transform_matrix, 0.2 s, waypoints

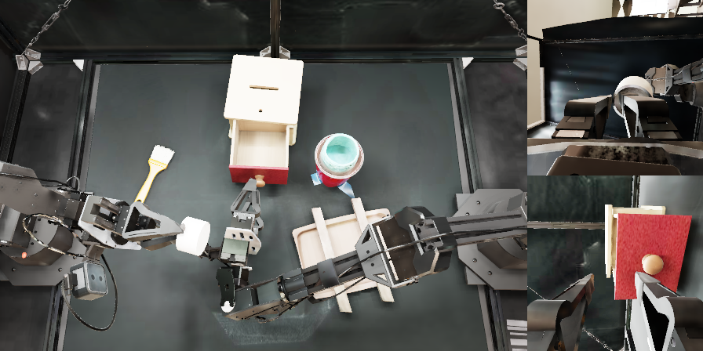R 71 38 106, 99 -10 -9, -9 -2 -100, 41. L -62 127 334, -27 -91 32, -6 -31 -95, 7. Camera -202 0 959, 33 2 -94, 1 -100 -2
right matrix: -0.099 -0.093 0.991 0.071 -0.995 -0.022 -0.101 0.038 0.031 -0.995 -0.090 0.106; gripper: 0.041
left matrix: -0.962 -0.056 -0.269 -0.062 0.272 -0.312 -0.910 0.127 -0.033 -0.948 0.316 0.334; gripper: 0.007

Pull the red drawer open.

right matrix: -0.100 -0.093 0.991 0.070 -0.995 0.004 -0.100 0.040 0.005 -0.996 -0.093 0.116; gripper: 0.042
left matrix: -0.957 -0.070 -0.281 -0.065 0.289 -0.308 -0.907 0.125 -0.023 -0.949 0.315 0.331; gripper: 0.000
